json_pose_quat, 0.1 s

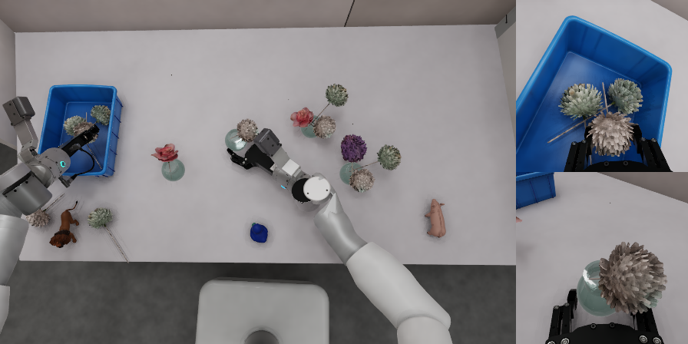R 603 21 23, 63 69 -34, 74 -67 0, 60. L 629 405 66, 68 -5 -73, 30 -89 34, 47. Camera 295 -15 895, 25 -1 -97, -4 -100 0
{"right": {"position": [0.603, 0.021, 0.023], "rotation": [0.230, -0.750, -0.331, -0.525], "gripper": 0.060}, "left": {"position": [0.629, 0.405, 0.066], "rotation": [0.106, 0.907, 0.204, 0.354], "gripper": 0.047}}

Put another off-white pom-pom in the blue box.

{"right": {"position": [0.602, 0.021, 0.023], "rotation": [0.231, -0.749, -0.331, -0.525], "gripper": 0.047}, "left": {"position": [0.628, 0.408, 0.054], "rotation": [0.105, 0.906, 0.213, 0.350], "gripper": 0.018}}
